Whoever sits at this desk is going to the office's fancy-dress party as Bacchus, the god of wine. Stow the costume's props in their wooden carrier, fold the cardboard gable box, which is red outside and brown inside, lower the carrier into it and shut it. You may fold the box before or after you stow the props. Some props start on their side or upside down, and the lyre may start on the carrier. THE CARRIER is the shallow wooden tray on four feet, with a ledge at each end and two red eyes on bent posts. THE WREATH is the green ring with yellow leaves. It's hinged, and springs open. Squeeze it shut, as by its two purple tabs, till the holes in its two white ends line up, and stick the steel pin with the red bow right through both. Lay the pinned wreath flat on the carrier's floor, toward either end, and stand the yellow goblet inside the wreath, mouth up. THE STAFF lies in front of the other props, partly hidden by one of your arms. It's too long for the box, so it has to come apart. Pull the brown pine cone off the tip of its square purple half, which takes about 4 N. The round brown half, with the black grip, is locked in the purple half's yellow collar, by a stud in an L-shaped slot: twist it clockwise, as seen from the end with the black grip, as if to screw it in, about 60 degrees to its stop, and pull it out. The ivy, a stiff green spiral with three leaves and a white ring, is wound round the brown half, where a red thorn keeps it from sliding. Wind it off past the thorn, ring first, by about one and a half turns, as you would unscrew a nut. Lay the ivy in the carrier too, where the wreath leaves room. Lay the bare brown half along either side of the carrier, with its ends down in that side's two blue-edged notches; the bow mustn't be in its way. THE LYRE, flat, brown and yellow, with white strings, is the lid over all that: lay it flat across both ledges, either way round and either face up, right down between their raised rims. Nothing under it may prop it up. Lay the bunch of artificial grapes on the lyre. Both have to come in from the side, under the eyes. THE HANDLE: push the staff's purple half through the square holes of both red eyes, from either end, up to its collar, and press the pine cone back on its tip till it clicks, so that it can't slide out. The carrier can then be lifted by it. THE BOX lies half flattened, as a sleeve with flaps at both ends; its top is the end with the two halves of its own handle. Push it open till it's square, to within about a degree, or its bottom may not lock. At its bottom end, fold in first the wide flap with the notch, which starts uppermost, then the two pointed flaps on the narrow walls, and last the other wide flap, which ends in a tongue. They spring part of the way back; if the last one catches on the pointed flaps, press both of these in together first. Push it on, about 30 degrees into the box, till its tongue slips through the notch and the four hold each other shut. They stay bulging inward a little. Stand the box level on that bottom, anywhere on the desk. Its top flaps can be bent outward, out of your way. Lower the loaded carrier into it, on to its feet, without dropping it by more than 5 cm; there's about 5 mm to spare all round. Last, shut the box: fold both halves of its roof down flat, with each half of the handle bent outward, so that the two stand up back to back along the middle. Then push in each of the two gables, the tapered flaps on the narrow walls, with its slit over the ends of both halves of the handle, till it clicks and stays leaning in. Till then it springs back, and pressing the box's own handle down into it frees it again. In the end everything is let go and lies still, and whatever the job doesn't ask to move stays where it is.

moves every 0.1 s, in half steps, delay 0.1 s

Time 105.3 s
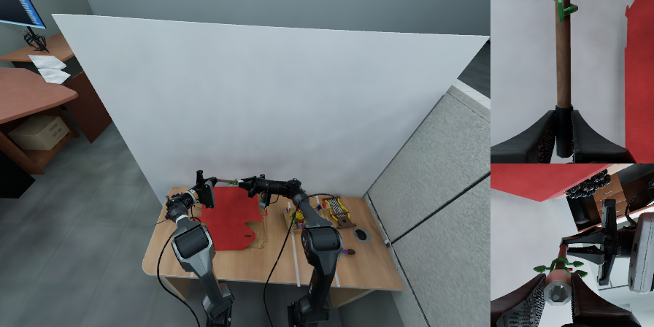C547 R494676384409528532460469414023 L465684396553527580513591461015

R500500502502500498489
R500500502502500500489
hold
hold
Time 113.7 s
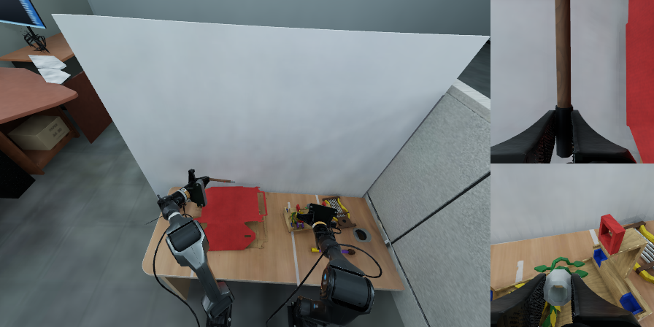C547 R580708368516554583597505478023 L456686400553527580514591460015

R512524501508490493490
R514522503510488493490
R514524501508488493490
R510522501508488495490
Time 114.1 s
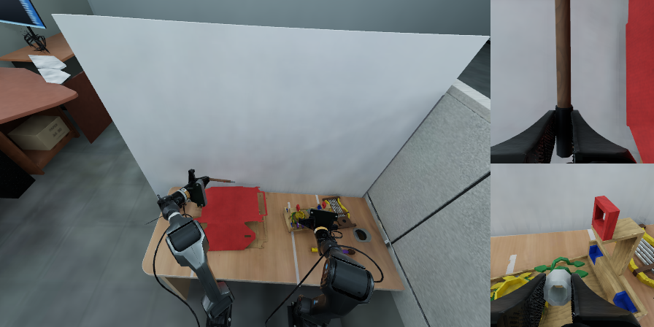C547 R582711367514550586599501484023 L456686400553527580514591460015

R510518499506490498490
R510518499506490498490
R508518499506492498490
R508520499506492498490
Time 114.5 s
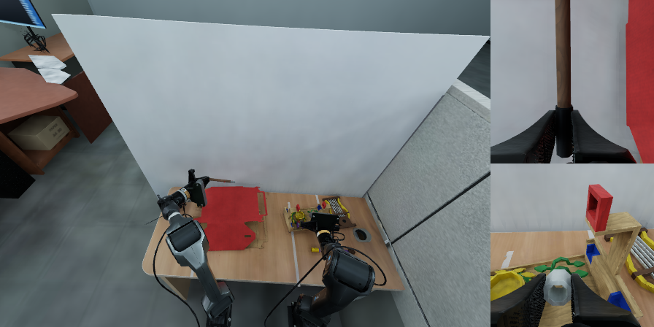C547 R584713367510547588599499489023 L456686400553527580514591460015

R504514502504494500490
R502510502
R500506502
R500506502
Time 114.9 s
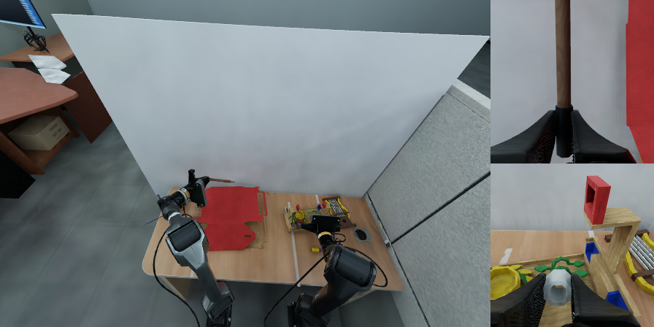C547 R585714367509545589600498491023 L456686400553527580514591460015

R500506502
R500506502
R500504502
hold
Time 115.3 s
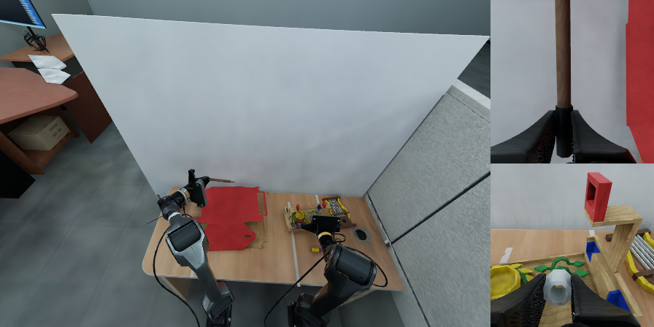C547 R585715367508545589600499491023 L456686400553527580514591460015

hold
hold
hold
R501508508502500500490
R501516514504498498490
